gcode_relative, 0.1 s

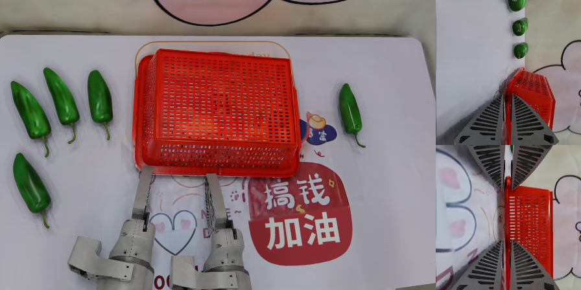R 437 -17 25, 94 -9 -32, 31 -7 95, 14. L 469 105 24, 89 -29 -36, 35 -9 93, 14. Camera 328 129 799, 23 -21 -95, -17 -97 18

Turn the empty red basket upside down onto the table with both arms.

T1 G91 G1 X-4.5 Y0.2 Z-1.0 A0.4 B1.6 C0.7 S14.1
T2 G91 G1 X-0.3 Y-0.2 Z-1.8 A1.0 B2.9 C-0.1 S14.2
